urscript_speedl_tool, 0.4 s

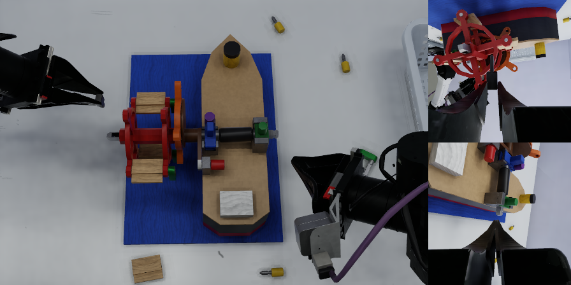R 123 710 249, -85 40 35, -17 -83 54, 0. L -170 699 346, 66 75 0, 14 -12 98, 12. Camera 860, 1 93 37, 100 -1 0

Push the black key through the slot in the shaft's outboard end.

speedl(in_tool([0.000, 0.000, 0.000, 0.00, 0.00, 0.00]), a=5) # right
rq_move(255) # right
speedl(in_tool([-0.038, -0.021, -0.009, 0.02, -0.04, -0.27]), a=5) # left
rq_move(255) # left
